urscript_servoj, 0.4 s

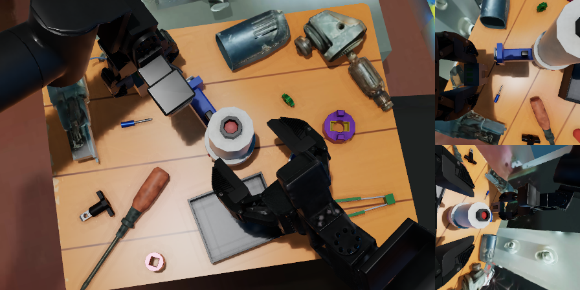R joints 6 -32 35 -130 -23 40 -8, 377 8 141, 66 57 -50, 65 -76 0, 82. L joints -70 33 -96 -72 -18 -5 -66, 490 165 50, 0 0 -100, -65 76 0, 48. Camera 192 28 1016, 19 1 -98, 7 -100 0
servoj([0.0983, -0.5621, 0.6123, -2.2728, -0.4069, 0.6976, -0.1444]) # right
rq_move(0) # right
servoj([-1.2247, 0.5714, -1.6706, -1.2551, -0.3151, -0.0875, -1.1583]) # left
rq_move(106) # left

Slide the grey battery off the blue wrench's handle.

servoj([-1.2168, 0.5560, -1.6742, -1.2207, -0.3191, -0.1017, -1.1449]) # left
rq_move(64) # left
